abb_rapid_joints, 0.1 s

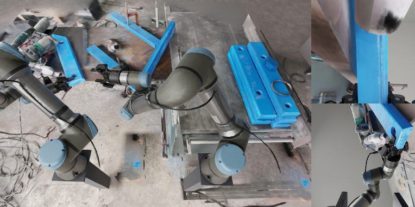R joints -29 -133 -101 42 106 101, 437 291 221, 24 95 -20, -28 -14 -95, 65. L joints -34 -139 -98 -121 24 89, 555 517 22, 55 -84 0, 0 0 100, 35. Camera -188 -46 955, 52 -1 -85, 2 -100 2
T_ROB_R: MoveAbsJ [-28.8,-132.9,-100.7,42.4,105.6,100.6], vmax, fine, tool0;
T_ROB_R: g_MoveTo 65.1;
T_ROB_L: MoveAbsJ [-34.2,-139.3,-98.0,-121.3,23.8,88.7], vmax, fine, tool0;
T_ROB_L: g_MoveTo 34.7;

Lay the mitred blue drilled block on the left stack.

T_ROB_L: g_MoveTo 0.1;
